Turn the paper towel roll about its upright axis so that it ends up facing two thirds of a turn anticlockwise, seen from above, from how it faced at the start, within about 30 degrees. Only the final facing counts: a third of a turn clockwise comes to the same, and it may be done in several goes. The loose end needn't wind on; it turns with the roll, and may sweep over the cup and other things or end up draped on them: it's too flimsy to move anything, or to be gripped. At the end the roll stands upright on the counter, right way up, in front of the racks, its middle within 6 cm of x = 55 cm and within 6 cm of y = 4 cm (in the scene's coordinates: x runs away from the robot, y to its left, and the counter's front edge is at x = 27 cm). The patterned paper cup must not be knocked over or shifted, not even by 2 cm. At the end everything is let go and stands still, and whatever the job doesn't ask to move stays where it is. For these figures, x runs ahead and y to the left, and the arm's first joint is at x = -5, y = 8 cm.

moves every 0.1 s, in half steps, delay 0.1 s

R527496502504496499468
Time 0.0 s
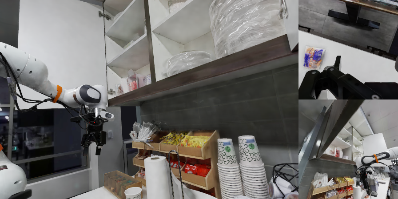C491 R429536429492597475416507554088e373456344

R555490501508494499468
R583486503512490498471
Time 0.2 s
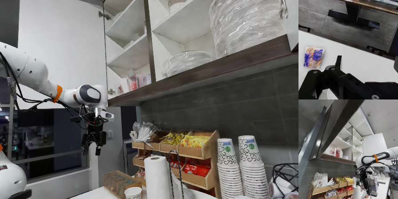C491 R431536429492597476416506553075e373456344

R606484501514488496482
R614484502514486496492
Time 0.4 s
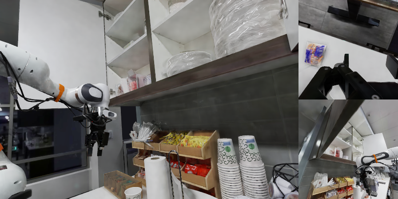C491 R435535429492597479415505552060e374455344

R585488503508488497500
R586488504507488495500
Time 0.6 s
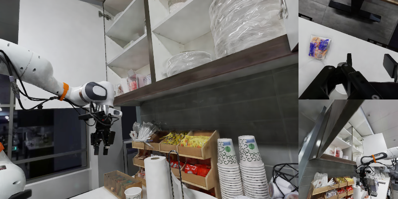C491 R442534429493598482414503550056e375455345

R590488506509486494500
R604488506513484494500
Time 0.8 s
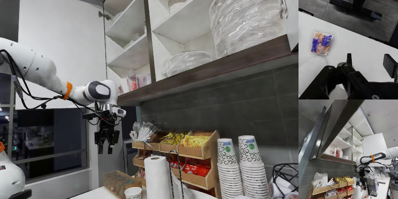C491 R447534429494599484413502549056e377454346

R585490501509488494500
R589492500509488494500
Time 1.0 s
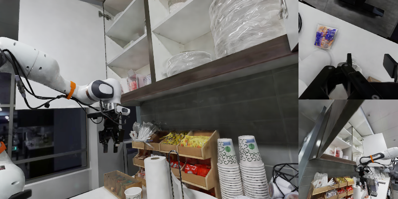C491 R455533430495599488411501546056e379454348

R593492501511486494500
R606492503513484494500
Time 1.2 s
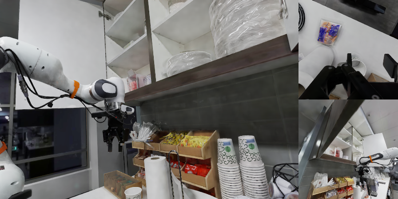C491 R460532430496600491410501544056e380454349

R585492501509488494500
R589496500509486494500
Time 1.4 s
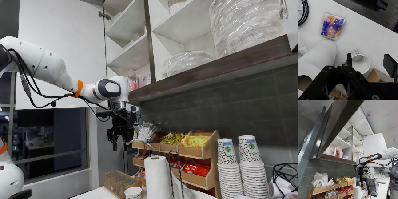C491 R465532430497600494409500542056e382453349

R594496503511484492500
R604496504513484492500
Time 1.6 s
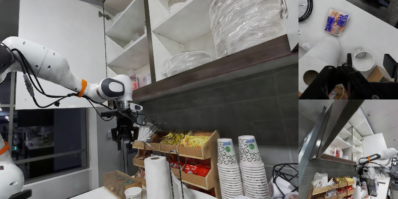C491 R470532430498600496408500539056e384453351

R583498501511488494500
R585500501512486496500
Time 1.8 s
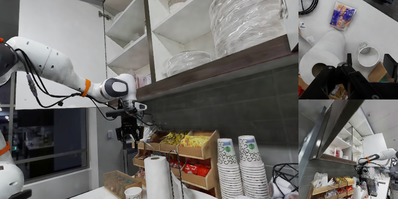C491 R478532430500600500407500536056e386453352

R590502506515484495500
R601504508517482495500
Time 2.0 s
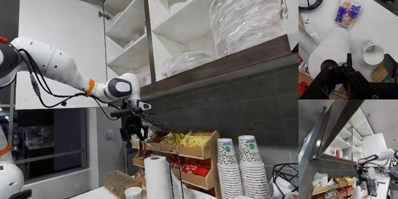C491 R482532430501600501406500534056e388453353

R578504508516486497500
R580506509516486497500
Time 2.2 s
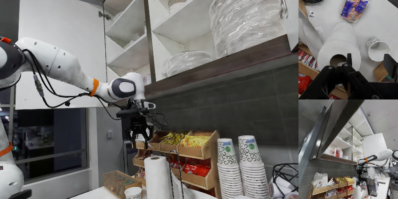C491 R490532429502600506404500529056e391453355

R577508512518486497500
R577506512518486497500
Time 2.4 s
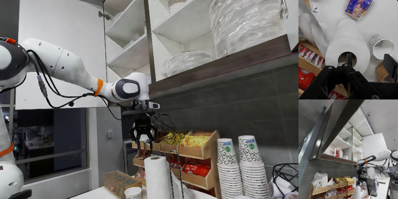C491 R494533430502600509404500527056e393453357

R572508509516486497500
R556504507512490496500
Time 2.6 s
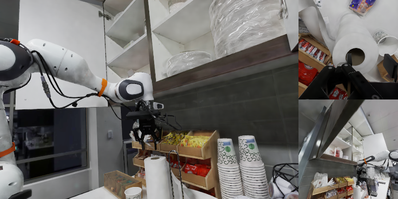C491 R498534430502599512403499524056e395453358

R548504509512490496500
R542504509512492496500
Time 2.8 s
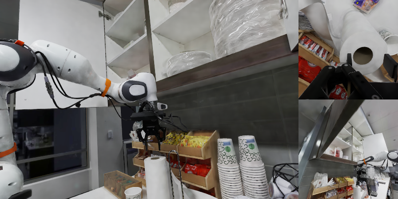C491 R502535430503599514402499522056e398453360

R538502508512492496500
R535502504510492496500
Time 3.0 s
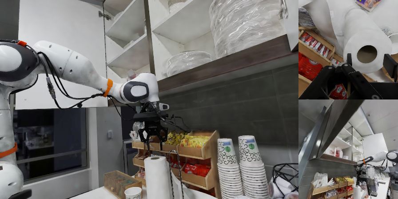C491 R504535431503599516402499521056e398453360

R533502505510492498500
R533502505508494499500
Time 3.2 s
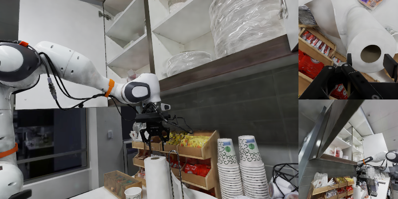C491 R506535431503598518402500519056e399453361

R533502505508494497500
R531502505508494497500
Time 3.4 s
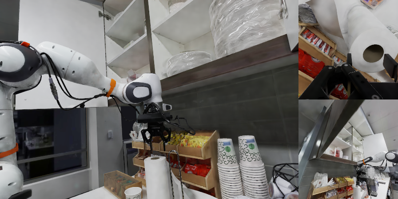C491 R507536431503598519402499518056e400453362

R525500504508496497500
R519498503506496497500
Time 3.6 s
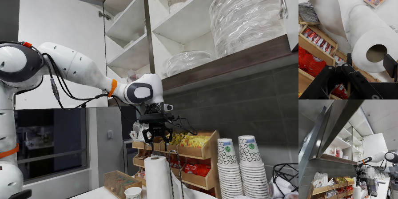C491 R508536431503598519402499517056e401453362

R515498504506498497500
R513496504506498499500
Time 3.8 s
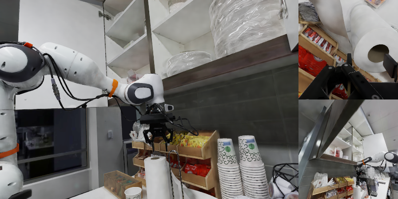C491 R509536431503598520401500517056e401453363

R513496504
R512498502
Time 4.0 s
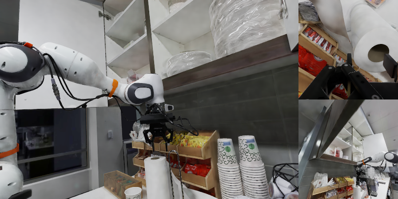C491 R509536431503598520401499517056e401453363

R511498502
R506500501
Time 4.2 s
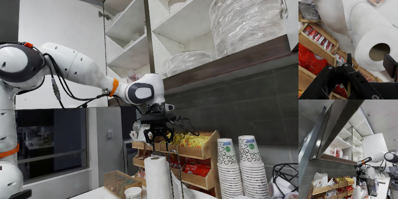C491 R510536431503598521401499517056e402453363

hold
hold
